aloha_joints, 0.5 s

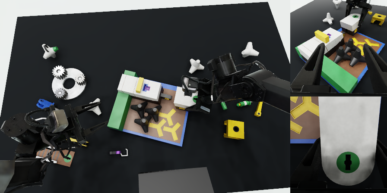R joints 22 104 -89 32 13 -50, 402 -133 67, 14 45 -88, 95 -32 -2, 64. L joints -5 90 -26 -76 -63 16, 346 162 178, 37 -92 -10, -93 -37 -3, 53. Camera 230 41 677, 30 -2 -95, -7 -100 0
[-0.090, 1.576, -0.448, -1.323, -1.106, 0.286, 0.56, 0.386, 1.816, -1.555, 0.554, 0.218, -0.879, 0.68]

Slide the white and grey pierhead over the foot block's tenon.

[-0.090, 1.576, -0.448, -1.323, -1.106, 0.286, 0.57, 0.391, 1.802, -1.512, 0.478, 0.243, -0.887, 0.24]
